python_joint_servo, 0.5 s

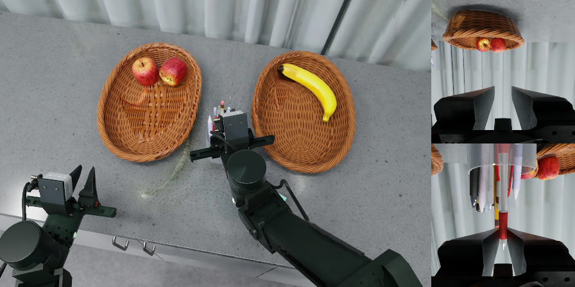R joints 38 106 53 43 17 6, 435 38 168, 91 37 -18, -37 93 4, 9. L joints 20 38 8 18 20 5, 284 293 159, 98 0 -19, 0 100 -1, 25. Camera 93 10 775, 42 5 -90, 14 -99 1
right.servo_j([0.662, 1.855, 0.922, 0.755, 0.289, 0.100])
right.gripper.move(0.009)
left.servo_j([0.349, 0.662, 0.136, 0.318, 0.341, 0.087])
left.gripper.move(0.025)

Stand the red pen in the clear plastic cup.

right.servo_j([0.663, 1.927, 0.887, 0.890, 0.307, 0.100])
right.gripper.move(0.000)
